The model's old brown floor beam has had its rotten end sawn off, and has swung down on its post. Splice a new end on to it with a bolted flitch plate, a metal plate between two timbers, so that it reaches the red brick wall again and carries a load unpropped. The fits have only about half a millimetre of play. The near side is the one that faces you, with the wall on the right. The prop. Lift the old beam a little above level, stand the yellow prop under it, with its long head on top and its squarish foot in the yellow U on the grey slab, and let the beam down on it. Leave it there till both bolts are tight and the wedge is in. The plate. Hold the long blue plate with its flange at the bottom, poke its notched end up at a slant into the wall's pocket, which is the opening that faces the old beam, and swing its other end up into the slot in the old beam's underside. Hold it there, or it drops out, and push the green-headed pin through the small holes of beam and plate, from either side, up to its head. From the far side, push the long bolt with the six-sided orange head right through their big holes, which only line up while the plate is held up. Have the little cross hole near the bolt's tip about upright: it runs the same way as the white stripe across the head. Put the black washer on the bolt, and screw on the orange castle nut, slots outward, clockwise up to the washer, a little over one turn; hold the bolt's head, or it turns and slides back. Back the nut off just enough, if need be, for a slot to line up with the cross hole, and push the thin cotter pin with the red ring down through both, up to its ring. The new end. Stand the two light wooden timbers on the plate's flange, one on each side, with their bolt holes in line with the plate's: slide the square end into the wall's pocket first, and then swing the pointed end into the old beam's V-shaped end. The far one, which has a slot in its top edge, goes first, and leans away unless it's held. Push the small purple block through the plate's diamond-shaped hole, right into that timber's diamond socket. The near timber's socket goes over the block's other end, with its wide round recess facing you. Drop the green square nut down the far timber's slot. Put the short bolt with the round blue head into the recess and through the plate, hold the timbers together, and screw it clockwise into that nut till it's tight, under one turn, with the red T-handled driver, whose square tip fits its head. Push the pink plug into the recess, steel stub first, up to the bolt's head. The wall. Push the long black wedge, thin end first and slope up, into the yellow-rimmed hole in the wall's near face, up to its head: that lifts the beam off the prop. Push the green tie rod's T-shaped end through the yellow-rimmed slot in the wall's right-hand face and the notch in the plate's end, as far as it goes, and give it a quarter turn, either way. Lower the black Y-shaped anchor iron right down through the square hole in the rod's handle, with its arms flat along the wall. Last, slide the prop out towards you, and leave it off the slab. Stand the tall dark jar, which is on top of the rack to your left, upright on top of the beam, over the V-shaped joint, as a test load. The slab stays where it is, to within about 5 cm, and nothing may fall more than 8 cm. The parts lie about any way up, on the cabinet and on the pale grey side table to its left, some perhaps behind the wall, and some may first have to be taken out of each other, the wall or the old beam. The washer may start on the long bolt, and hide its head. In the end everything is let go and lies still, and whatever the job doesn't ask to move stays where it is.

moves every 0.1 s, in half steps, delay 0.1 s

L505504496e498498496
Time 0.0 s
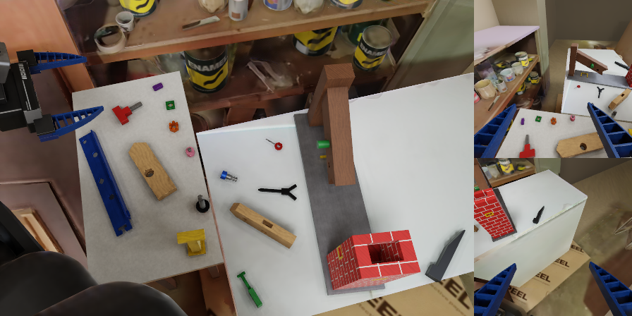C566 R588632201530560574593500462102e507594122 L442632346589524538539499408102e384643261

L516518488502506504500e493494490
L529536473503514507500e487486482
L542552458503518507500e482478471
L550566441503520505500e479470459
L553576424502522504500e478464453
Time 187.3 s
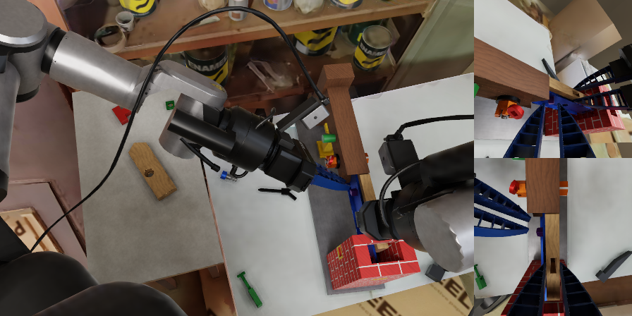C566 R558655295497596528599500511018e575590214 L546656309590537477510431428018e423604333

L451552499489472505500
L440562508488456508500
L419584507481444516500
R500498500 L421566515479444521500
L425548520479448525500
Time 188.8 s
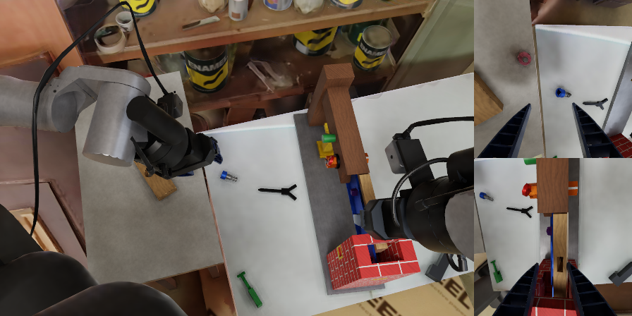C566 R554653294481594527598517511046e575591213 L479678328530595505591470530059e395610323

R487502495496502515520 L377498538460468523500
R487502495496502515514 L381500534459470521500
R488502494496500515520 L408502526468476517500e481480487
R489502496498500514514 L433500518479482512500e489498492
R496504495497500508507 L469500506489490505500
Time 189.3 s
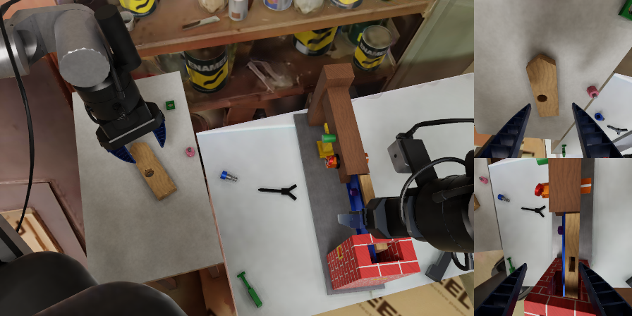C566 R551653294469592525595529511079e575593214 L453678335515597480583499555059e387597321

R501504497 L490500502
hold
hold
hold
L501524497
L504548494
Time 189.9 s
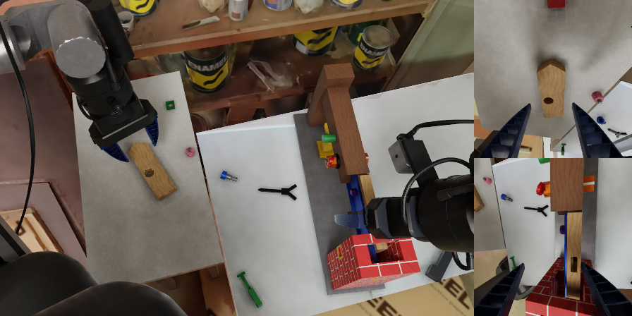C566 R551653293468592524595531511079e575594214 L452680335514597479582500557059e387599320

L506548490
L507536492
L506528495499500498500
L505522496
L504512498
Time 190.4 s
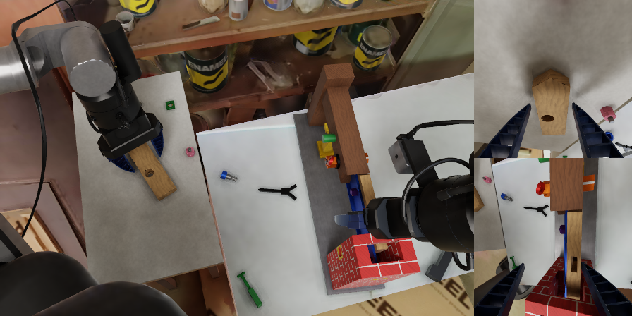C566 R551653293468592524595531511079e575594214 L453689333514597479582500557059e387605320

L503504501
L501500502500502500460
L502500499500502500460
L502500499500500500460
L500500500500500500460
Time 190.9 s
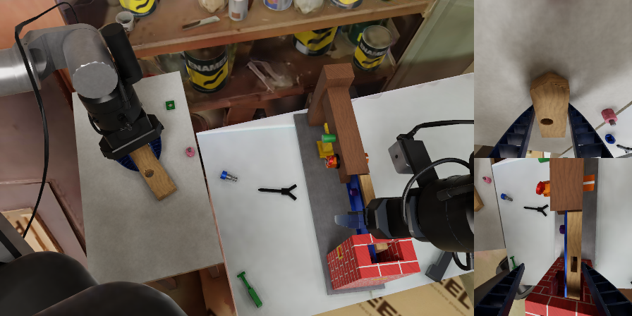C566 R551653293468592524595531511079e575594214 L453689333514597478582500557044e388605320

L500500500500500500460
L500500500500500500460
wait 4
L504476498
L505452497501500497490
L541452489513502481490
L576462478521504466490
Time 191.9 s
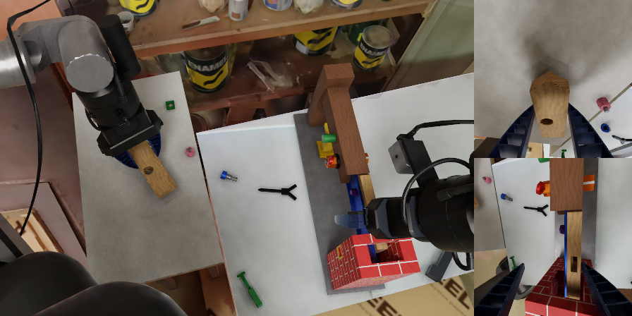C566 R551653293468592524595531511079e575594214 L458682333521596482582493557044e386603318

L594468465526506457490
L604470462529506453490
L607470456528506451490
L609468460529506449490
L609468455529506449490
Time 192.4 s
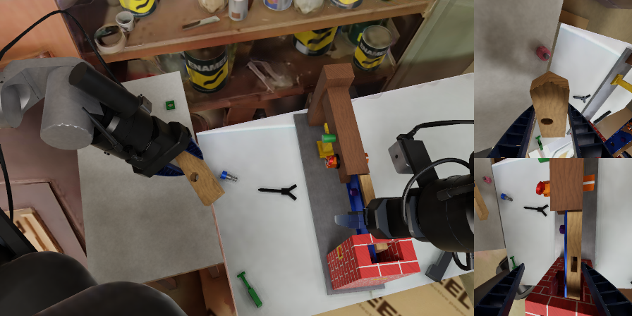C566 R551653293468592524595531511079e575594214 L485674325559580505571445543044e381612309

L610468452527504450490
L613466453527506450490
L614464455527506450490
L613466453527506450490
L612468456527506450490
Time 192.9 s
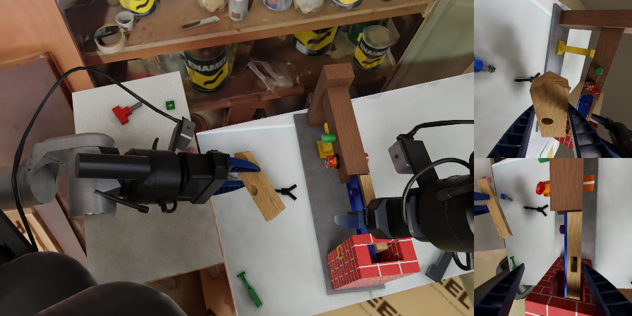C566 R551653293468592524595531511079e575594214 L515664315589541520538409519044e388639292

L607470459526504452490
L603470460525504455490
L579476467519504465490
L559482474514504473490
L530490488507502488490
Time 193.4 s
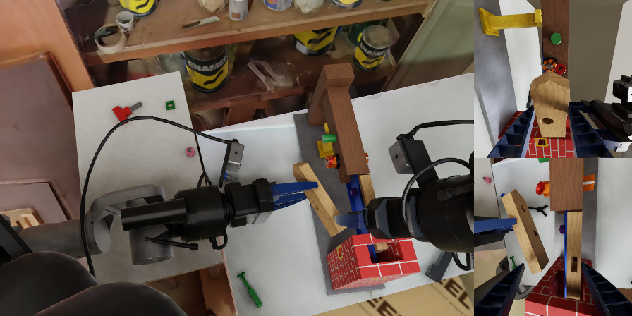C566 R551653293468592524595531511079e575594214 L537658306598503521503400498044e402654279

L509498496
hold
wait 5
L519496498
L535496495
L539498484500514500490
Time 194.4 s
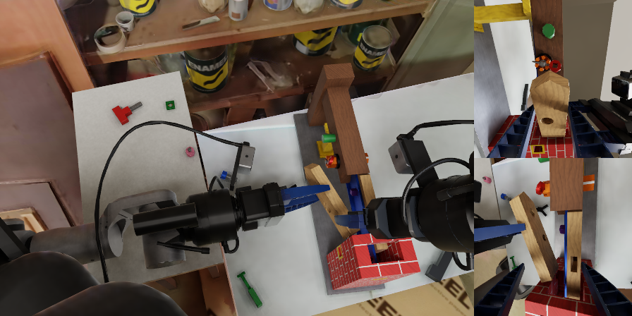C566 R551653293468592524595531511079e575594214 L542657306598501521502400497044e407655282

L534502477498526501490
L529502477500530500490
L526502475502530499490
L514502487503518501490
L503502496
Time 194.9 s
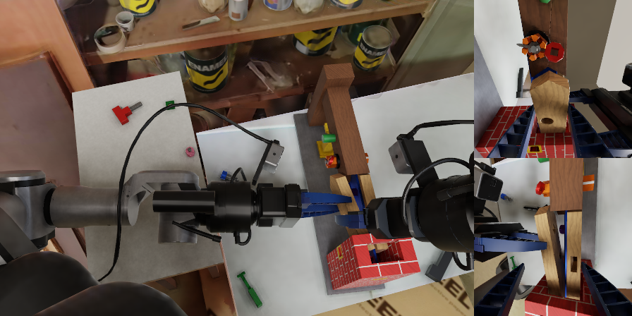C566 R551653293468592524595530511079e575594214 L549657300600501499501400497044e412651298

L499502498
hold
hold
L503502501498502501490
L505504502499506503490
L504502505
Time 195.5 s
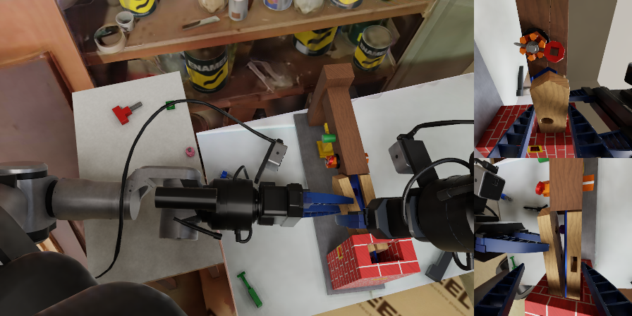C566 R551653293468592524595530511079e575594214 L549658300600502496502400498044e413649302

L502502504500504500490
L501502502
L503502501500504500490
L503500501500506500490
L504500503501506502490
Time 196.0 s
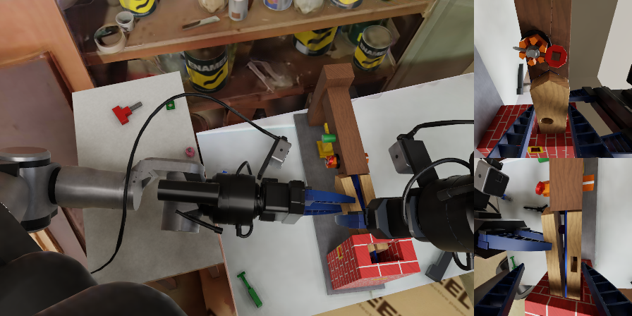C566 R551653293468592524595531510080e575594214 L550658300600502493501400497044e415646307

L505500502501506502490
L508500503500508500490
L508500503500510500490
L508500503500510500490
L507500501500506500490
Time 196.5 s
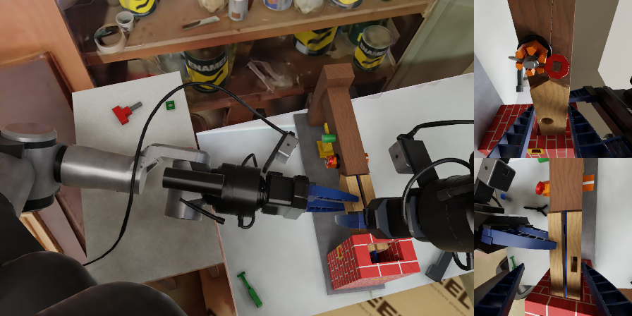C566 R551653293468592524595531510080e575594214 L551658301599502485502400498044e417641314

L503500501
hold
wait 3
R504502498501500493492
R508506498503502483492
R511508499503500479488
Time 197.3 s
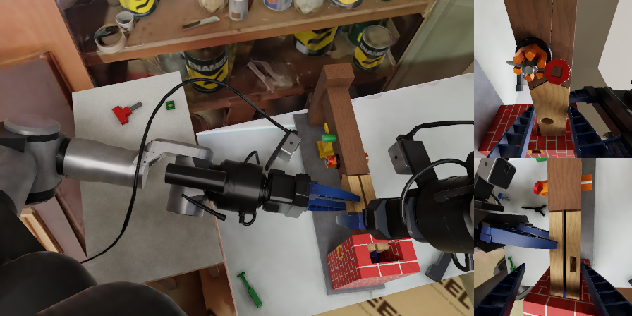C566 R552654293473593525596525510073e575593213 L552658301599502484502400498044e418639316

R511508499501498479492
R512506501501500479488
R512506501504500480491
R512506501504500480488
R513506500503500479492
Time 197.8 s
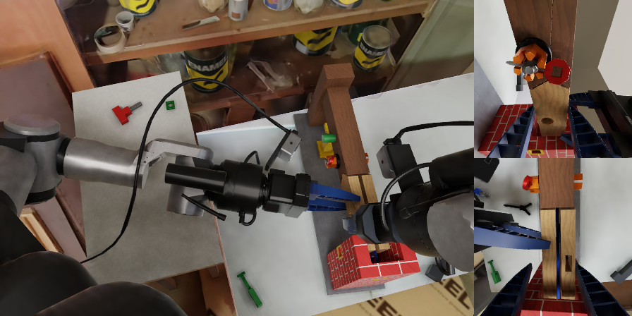C566 R554656293490596526599507510054e575591213 L552658301599502484502400498044e418639316

R507502501503500488500
hold
R505498502499500498460
R504500503499500498460
R499500503500500500461
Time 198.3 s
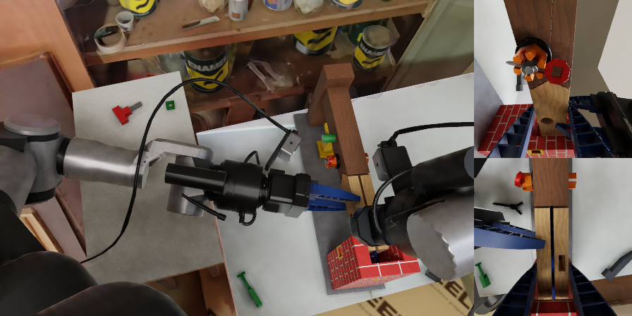C566 R555656293496596527599502510040e575590213 L552658301599502484502400498044e418639316

R499500503500500500461
R499500503500500500461
hold
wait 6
L498500501500500500514
L498500501500500500513
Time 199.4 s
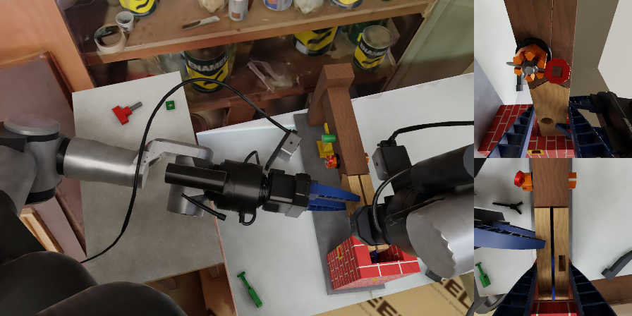C566 R555656293496596527599502510040e575590213 L552658301599502484502400498045e418639316

L500500500500500500511
hold
hold
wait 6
L473500504
L448500507
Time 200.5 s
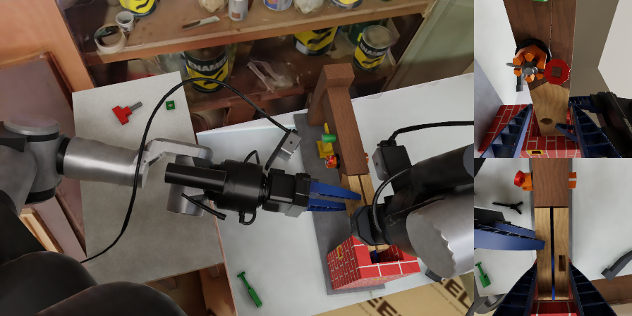C566 R555657293496596527599502510040e575590213 L550657301599502484501400498056e415638315

L431506524492494506500
L428510534485488509500
R500500500502500499514 L418518556470476516500
L412526570457468522500
R501498502 L407528575455466526500
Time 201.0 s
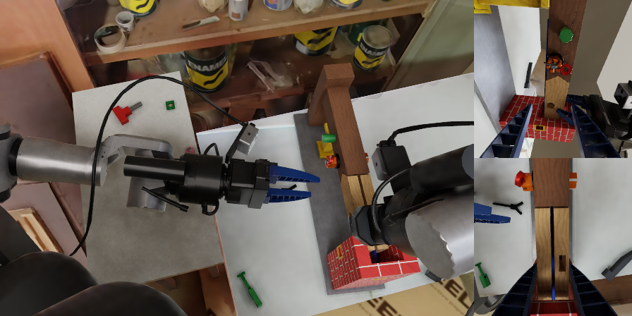C566 R555656293496596527599502511051e575590213 L531660312599511498511403520056e398633311

R504498500500500500494 L407526575456466525500
R504496500 L407524575456466525500
R504496500 L406524573456466525500
R504496500500502500505 L406524573458466524491
R504496500500502500506 L408524572458468524491e460434504
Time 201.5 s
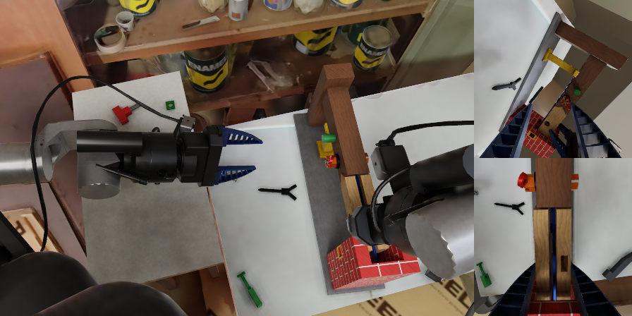C566 R555656293495596527599502510047e575590213 L507667332591537518519424562053e382623304

R504494500501500497506 L409524574458468524484e470416521
R504494500 L409524574458468524488
R504474500 L406526573456468525493
R506454499 L407524575457468527500
R540458505 L407524575459468526500e519400540
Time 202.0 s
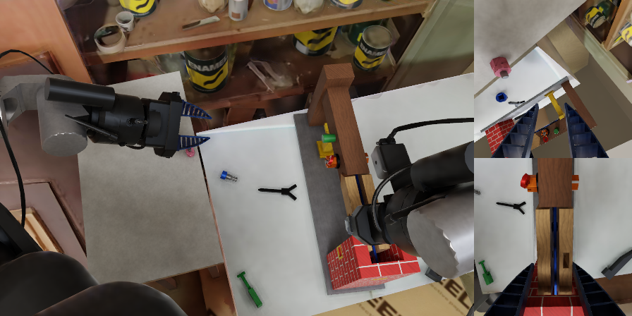C566 R554652293495596527599502511053e575589213 L483674350573565522508460591037e378603310

R574474507 L407524575459468526500e515446522
R605488508 L408524572459466526500
R618494511 L416516575460468523500
R603498507 L435512559468474517500
R576498506e494510516 L455506546479480512500
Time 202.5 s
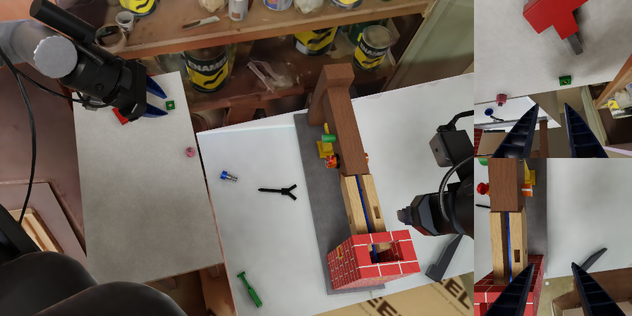C566 R578649295496596527599501511053e575587213 L460680368552585512485495599037e382592316

R539496504e495510513 L477504522489490505500
R512500501 L496498511
hold
hold
R504500498
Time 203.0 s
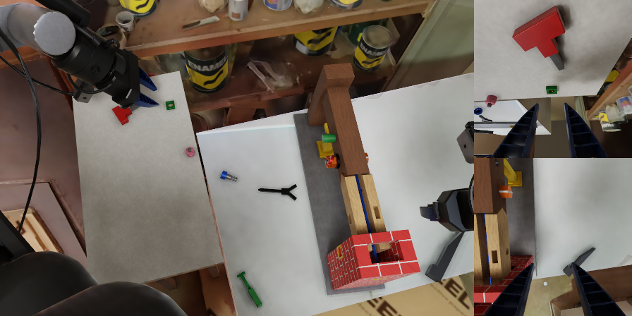C566 R583648296496596527599501511053e575588215 L458680370549586510481500598037e384595318

R504500498
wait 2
L507522501
L514546502
L518544500498500501500
L516532501
L512522503
L510518502
